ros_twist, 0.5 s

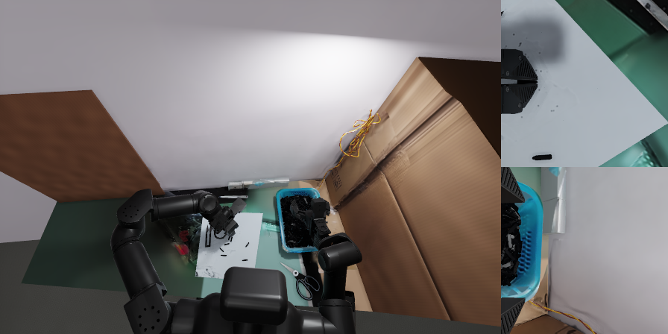R 484 -231 145, 79 13 -60, 17 -99 1, 108. L 336 109 20, -1 1 -100, -64 -77 0, 5. Camera 71 12 1225, 46 2 -89, 7 -100 2

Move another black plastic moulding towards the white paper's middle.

right_twist: {linear: {x: 0.000, y: 0.000, z: 0.000}, angular: {x: 0.00, y: 0.00, z: 0.00}}
right_gripper: {position: 0.108}
left_twist: {linear: {x: -0.009, y: -0.012, z: 0.037}, angular: {x: 0.00, y: 0.00, z: 0.00}}
left_gripper: {position: 0.028}
